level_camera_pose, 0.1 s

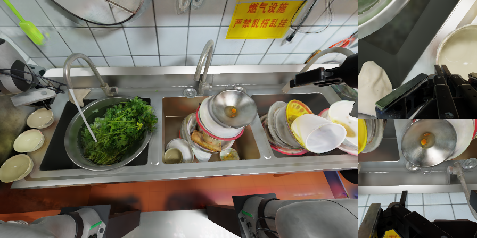R 384 303 302, -5 86 51, -100 -1 -7, 88. L -647 616 413, -20 98 -5, -77 -19 -61, 6. Camera 937, 3 87 50, 100 -3 0
R596576325495586551400499493088 L338654353480598495423481439006

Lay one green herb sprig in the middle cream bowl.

L341647351479598494424480439004
